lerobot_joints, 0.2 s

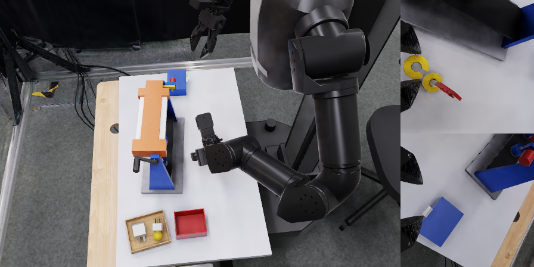R joints -7 -100 65 -141 -66 10 -22, 223 -265 192, 41 29 -86, 57 -82 0, 44. L joints 3 47 -45 -117 -4 38 -34, 242 93 57, 10 -52 -85, -98 -18 0, 35. Camera 312 724 1192, -5 -53 -85, -99 10 0
{"right_j1.pos": -7.4, "right_j2.pos": -100.1, "right_j3.pos": 64.8, "right_j4.pos": -141.4, "right_j5.pos": -65.5, "right_j6.pos": 10.4, "right_j7.pos": -21.8, "right_grip.pos": 47, "left_j1.pos": 2.9, "left_j2.pos": 47.2, "left_j3.pos": -44.6, "left_j4.pos": -116.5, "left_j5.pos": -3.8, "left_j6.pos": 37.8, "left_j7.pos": -34.2, "left_grip.pos": 37}

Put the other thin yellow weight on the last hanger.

{"right_j1.pos": -7.4, "right_j2.pos": -100.1, "right_j3.pos": 64.8, "right_j4.pos": -141.4, "right_j5.pos": -65.5, "right_j6.pos": 10.4, "right_j7.pos": -21.8, "right_grip.pos": 48, "left_j1.pos": 2.4, "left_j2.pos": 46.3, "left_j3.pos": -45.9, "left_j4.pos": -116.1, "left_j5.pos": -4.3, "left_j6.pos": 37.8, "left_j7.pos": -34.5, "left_grip.pos": 24}
